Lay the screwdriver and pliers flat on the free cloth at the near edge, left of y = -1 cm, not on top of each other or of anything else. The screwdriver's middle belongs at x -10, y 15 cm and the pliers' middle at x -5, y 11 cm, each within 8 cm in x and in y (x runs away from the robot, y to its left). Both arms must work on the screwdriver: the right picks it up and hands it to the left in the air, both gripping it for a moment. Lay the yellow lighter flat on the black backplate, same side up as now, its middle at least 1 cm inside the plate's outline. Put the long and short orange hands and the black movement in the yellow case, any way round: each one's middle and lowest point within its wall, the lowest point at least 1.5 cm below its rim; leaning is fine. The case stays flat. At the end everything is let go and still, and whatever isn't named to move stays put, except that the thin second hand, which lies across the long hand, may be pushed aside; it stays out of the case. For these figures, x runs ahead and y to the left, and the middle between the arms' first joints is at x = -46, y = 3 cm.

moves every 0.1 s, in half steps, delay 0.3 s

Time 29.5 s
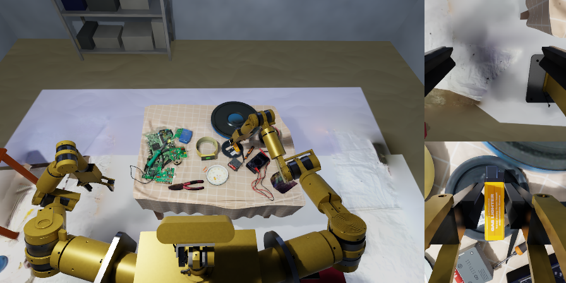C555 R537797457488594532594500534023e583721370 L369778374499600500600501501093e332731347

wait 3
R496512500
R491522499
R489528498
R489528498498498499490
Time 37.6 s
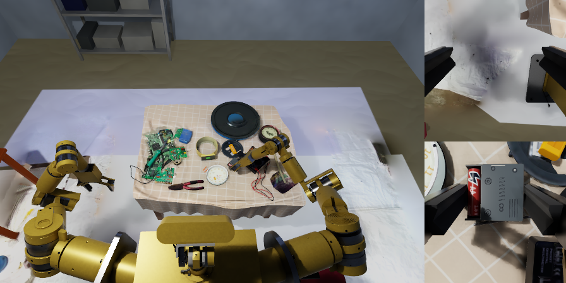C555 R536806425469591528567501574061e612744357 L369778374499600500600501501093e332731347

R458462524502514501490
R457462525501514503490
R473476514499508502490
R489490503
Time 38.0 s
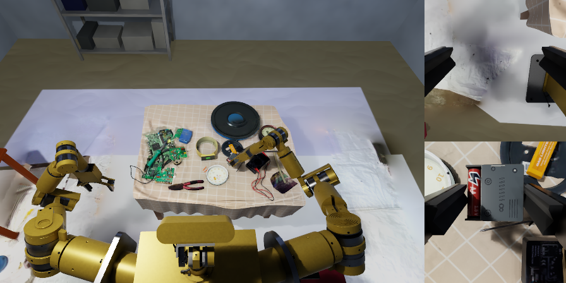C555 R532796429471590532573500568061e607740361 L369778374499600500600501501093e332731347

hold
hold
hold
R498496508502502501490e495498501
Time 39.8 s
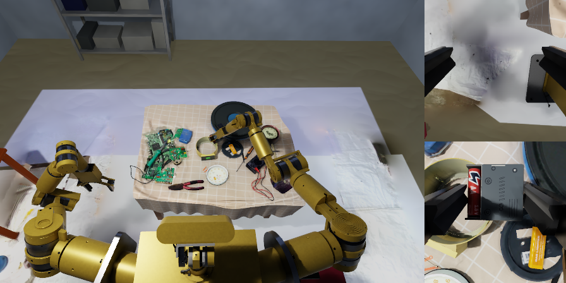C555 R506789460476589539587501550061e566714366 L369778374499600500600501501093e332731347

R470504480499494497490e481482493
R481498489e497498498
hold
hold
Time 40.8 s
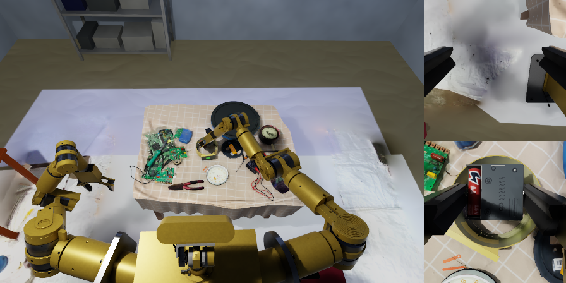C555 R495791453476590536583500556061e558708364 L369778374499600500600501501093e332731347

R505532499498498499490e503500502
R504524498e502494504
R499522497
R502526501
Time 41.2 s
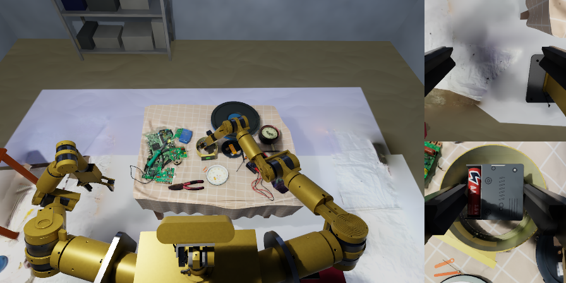C555 R496797454476590536583499556061e559709364 L369778374499600500600501501093e332731347

R499522497
R499522497
R500526500
R499524497
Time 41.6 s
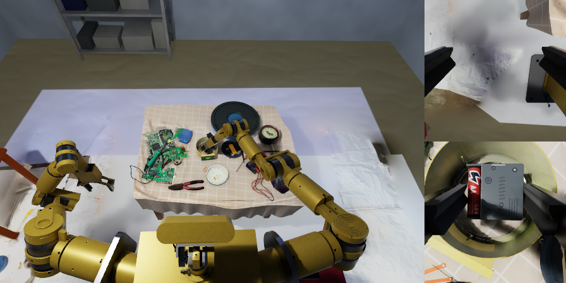C555 R497802454476590536583500556061e559708365 L369778374499600500600501501093e332731347

R498512496499500502514
R497502498499500502510
R499502497500500500509
R498500499
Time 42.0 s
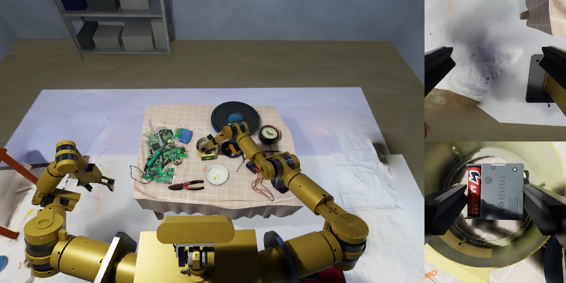C555 R497805454476590537583499556061e558707365 L369778374499600500600501501093e332731347

hold
hold
hold
R500472500
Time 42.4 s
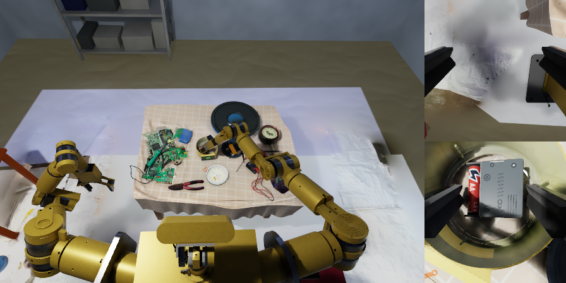C555 R497806454476590536583500556070e559708365 L369778374499600500600501501093e332731347

R500442500
R500426507e503422514
R504434505e496336514
R556416527502522492460e484318504
R539400509498534499460e483364490
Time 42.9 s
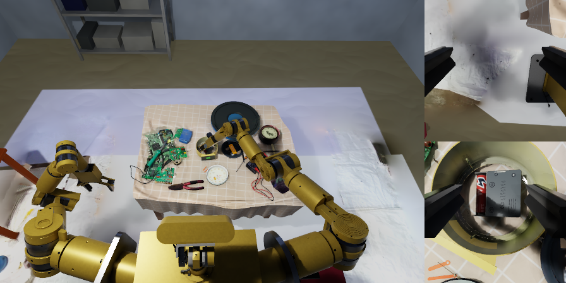C555 R491799450472590534581503559070e558702365 L369778374499600500600501501093e332731347

R497436493498516503460
R501478503501502498479
R500498500501500498495
hold
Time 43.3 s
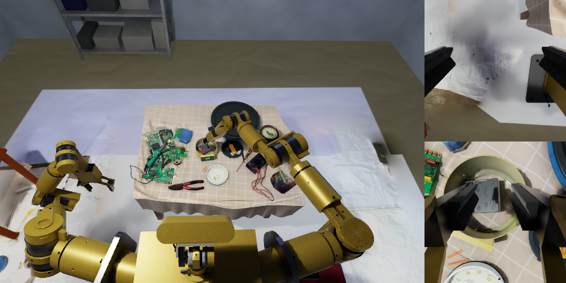C555 R498784453480591537589501545022e557682365 L369778374499600500600501501093e332731347

hold
hold
hold
R503502502499502502500e502506501
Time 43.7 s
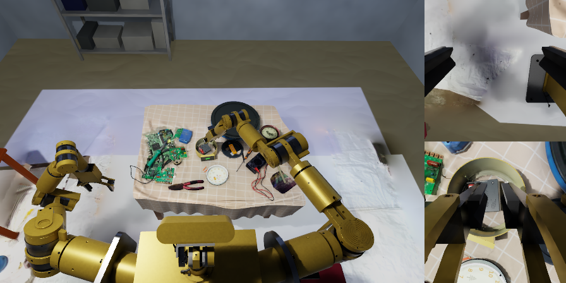C555 R498784452481591537589500545017e556681365 L369778374499600500600501501093e332731347

R509502505497508501500e504512505
R522504511497514501500e509522508
R523510509494520506500e511530509
R541512513493526500500e516542512
R548514513493528500500e521552515
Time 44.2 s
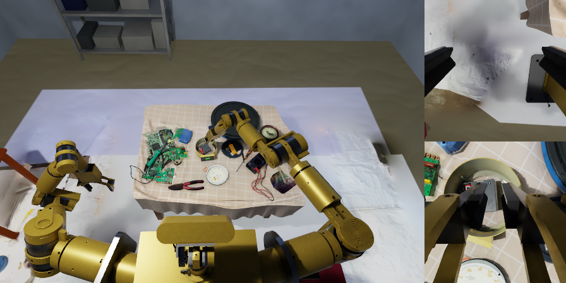C555 R499784453481591537591502541017e557684365 L369778374499600500600501501093e332731347

R552522506492532502500e522550513
R559520498490536501500e522556511
R562522490491538499500e524568507
R560526478492540502500e529574506
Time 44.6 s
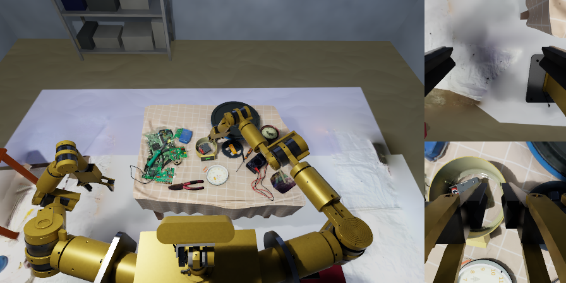C555 R508787454487593535598507519017e561693367 L369778374499600500600501501093e332731347

R562530467493540500500e536574503
R569530462493538496500e533570499
R566528453496538495500e531566495
R561526446496536495500e535568493
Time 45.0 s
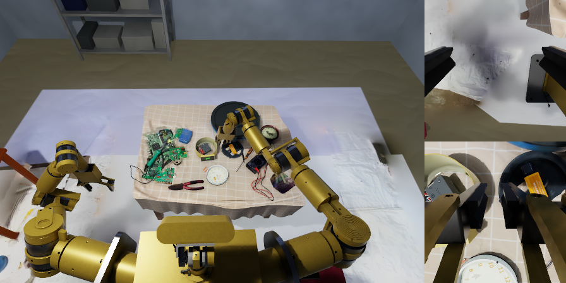C555 R521791450497595531599507488017e567706368 L369778374499600500600501501093e332731347

R561526441497532493500e534562490
R555524440499530495500e535558488
R549522441500526496500e533552487
R544520447500522496500e529546487
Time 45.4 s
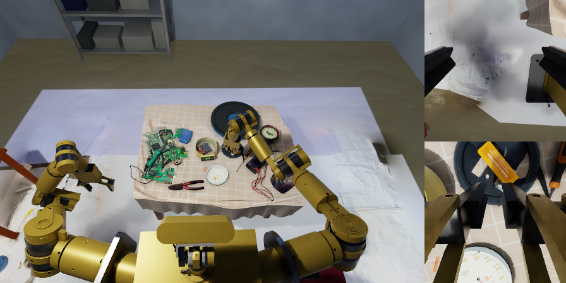C555 R534795439509596527592503461017e573719367 L369778374499600500600501501093e332731347

R537518454500516496500e521534489
R526512464499512497500e517524491
R517508480499508497500e509514496
R506502494e504504498
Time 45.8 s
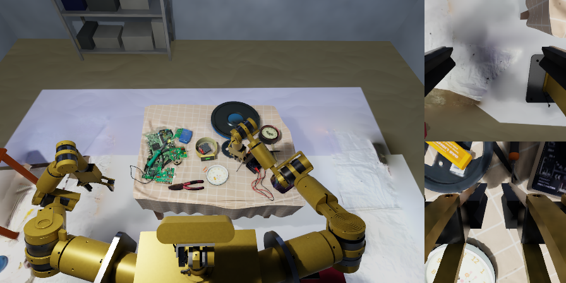C555 R543799427516595525584500446017e578727365 L369778374499600500600501501093e332731347

hold
hold
hold
hold
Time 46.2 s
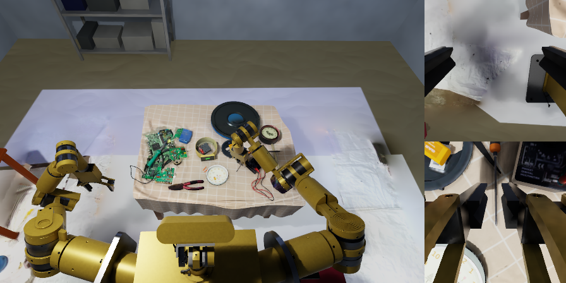C555 R545800425518595524582499443017e580729365 L369778374499600500600501501093e332731347

R502510501493498503500e505498503
R506526501478498513500e510488511
R507534500469500521500e513478517
R504526498476500521500e512480514
R501508498489502510500e508492507
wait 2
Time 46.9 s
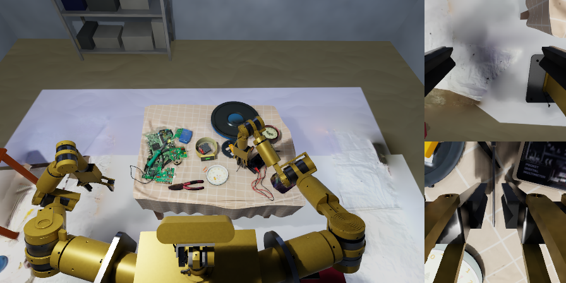C555 R546806424507599508583499444017e581727366 L369778374499600500600501501093e332731347

hold
hold
R500502500
R500504500
